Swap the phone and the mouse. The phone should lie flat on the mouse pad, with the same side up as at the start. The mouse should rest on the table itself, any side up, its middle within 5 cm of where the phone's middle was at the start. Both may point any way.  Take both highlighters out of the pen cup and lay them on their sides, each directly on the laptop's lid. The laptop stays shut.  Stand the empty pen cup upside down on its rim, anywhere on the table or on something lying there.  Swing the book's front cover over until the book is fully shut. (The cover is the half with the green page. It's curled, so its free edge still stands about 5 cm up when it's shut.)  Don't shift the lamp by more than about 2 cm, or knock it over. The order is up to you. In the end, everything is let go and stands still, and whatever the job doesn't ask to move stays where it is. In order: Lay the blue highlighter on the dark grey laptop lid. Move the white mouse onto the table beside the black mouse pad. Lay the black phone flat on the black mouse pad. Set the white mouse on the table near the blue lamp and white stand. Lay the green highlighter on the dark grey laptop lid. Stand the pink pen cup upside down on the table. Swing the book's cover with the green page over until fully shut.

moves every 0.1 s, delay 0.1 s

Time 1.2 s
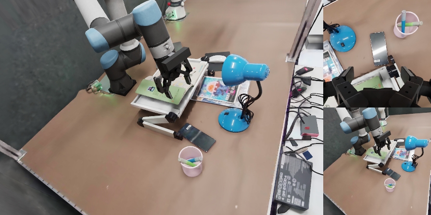C547 R499617368522597485422508438085

R509558394487485495500
R505560396486485495500
R501557407487486496500
R498547428490489497500
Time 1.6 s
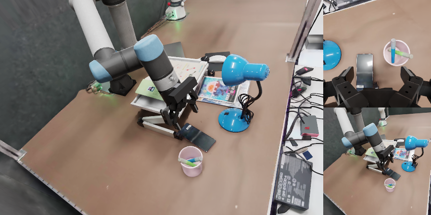C547 R502630343529593478431504428085

R497533453493493498500
R498521473496496499500
R498512486
R499507494
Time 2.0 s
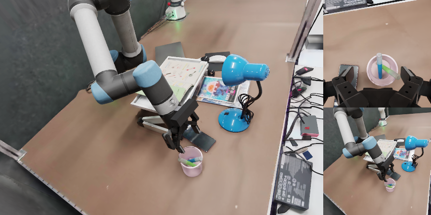C547 R502639329532591473436500423085

R499504497
R499503499
R499503499
R500502500
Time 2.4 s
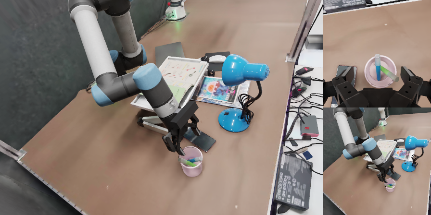C547 R502640328533591473436500423085

hold
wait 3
R505512495500497500500
R514538487500493500500
R519551483500490500500
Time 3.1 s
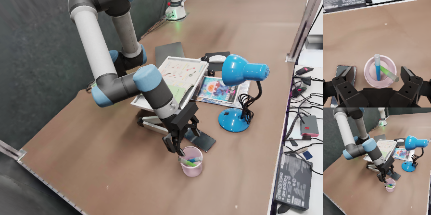C547 R502641328533591473437500422085

R517545485500491500500
R513533490500494500500
R508519495500496500500
R505509498
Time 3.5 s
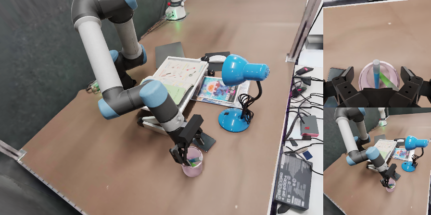C547 R505652324534591476442500419085

R504504499
R503501500
R502500500
hold
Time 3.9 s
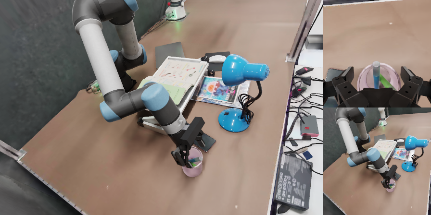C547 R506653323535591476443500418085

hold
R500499501500500500460
R500499501500500500460
R500500501500500500460
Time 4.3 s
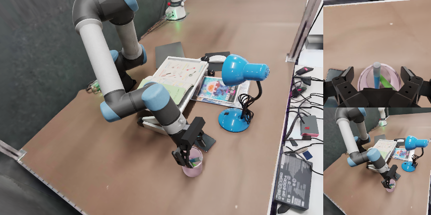C547 R507653323535591476443500418085

hold
R499500500500500500460
R499499500500500500460
R499500500500500500460
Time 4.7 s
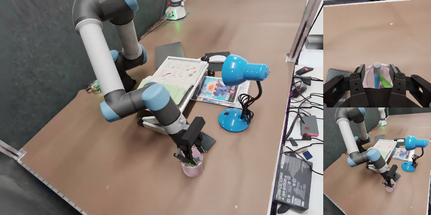C547 R507653323535591476444500417045

R499500500500500500460
R499500500500500500463
R499500500500501500476
R500500500500501500485
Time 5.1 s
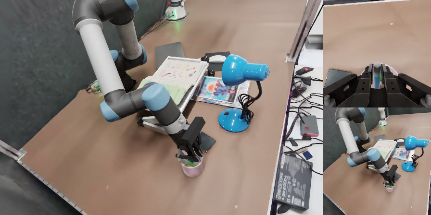C547 R507653323535591476444500417015

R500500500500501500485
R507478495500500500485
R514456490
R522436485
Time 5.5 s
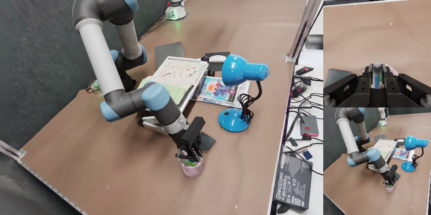C547 R507652323535591476443500418015

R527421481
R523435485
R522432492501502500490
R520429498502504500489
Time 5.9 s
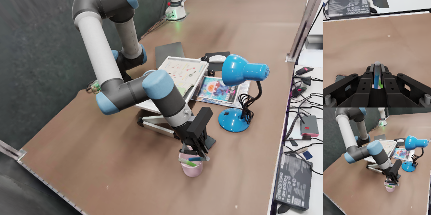C547 R512637319535591477443501418008

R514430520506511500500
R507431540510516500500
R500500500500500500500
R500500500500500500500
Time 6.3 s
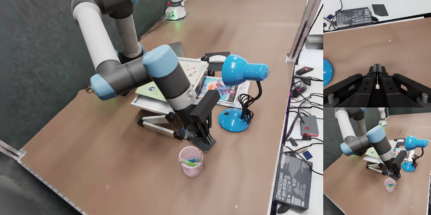C547 R515622322533592478438504422001

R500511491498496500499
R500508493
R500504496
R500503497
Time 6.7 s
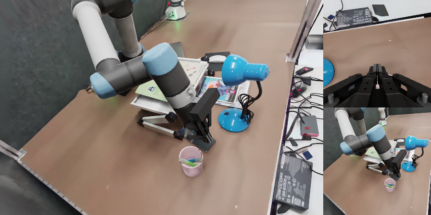C547 R515623322533592478439503421001

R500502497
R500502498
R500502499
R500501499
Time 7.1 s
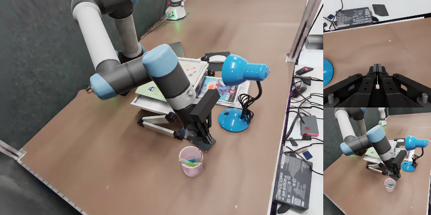C547 R515623321534592478439503421001

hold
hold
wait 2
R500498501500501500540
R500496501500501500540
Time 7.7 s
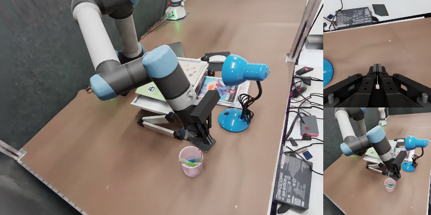C547 R515623321534592478439503421001

R500496501500500500540
R500496501499500500540
R501496500499500500540
R501496500499500500540
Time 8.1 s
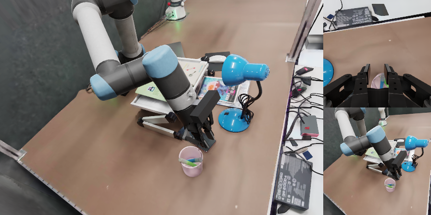C547 R515623321533592478439504421034

R501496500499500500540
R501496501499500500540
R501496501499500500536
R501496501499500500524
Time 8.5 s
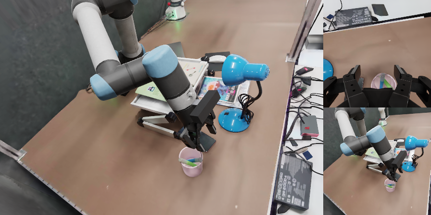C547 R515623321533592478439503421069

R501497501500500500509
hold
hold
hold
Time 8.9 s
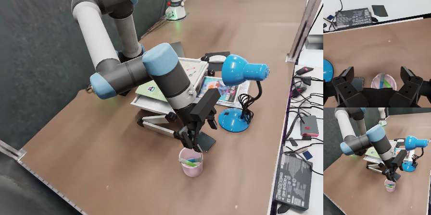C547 R515622321533592478439503421085

hold
R492513502499502500500
R475538507498508500500
R458562515496513500500
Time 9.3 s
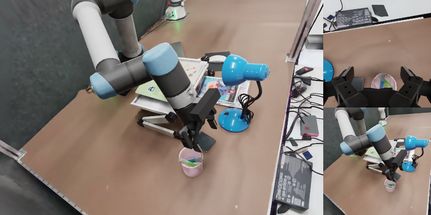C547 R515623321533592477438503421085

R452568519496515500500
R460555516497512500500
R472537512498508500500
R483521507499505500500
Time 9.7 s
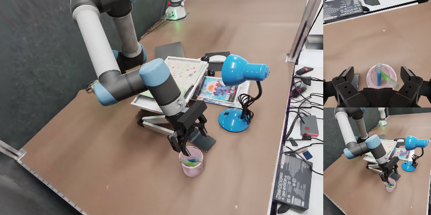C547 R506637325531591472431501428085

R490511504
R494506502
R496504500
R497503500
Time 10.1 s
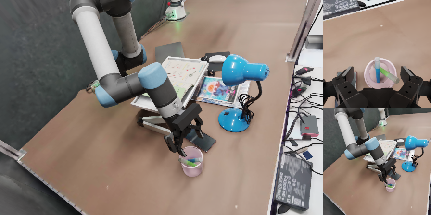C547 R503640326530591470429500430085

R498502499
hold
hold
hold
